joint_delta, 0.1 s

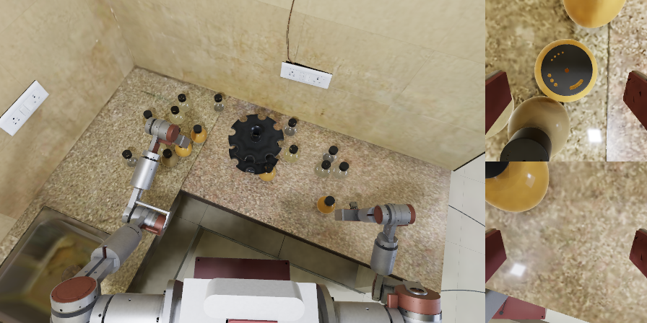R joints 113 -69 -83 -115 24 124 3, 383 -424 111, 25 0 -97, 1 -100 0, 84. L joints -130 -95 107 -72 -9 92 2, 700 323 125, 32 -13 -94, -35 -94 1, 77. Camera 39 29 1300, 44 0 -90, 3 -100 2

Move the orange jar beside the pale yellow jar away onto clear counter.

L499499501520500481502489
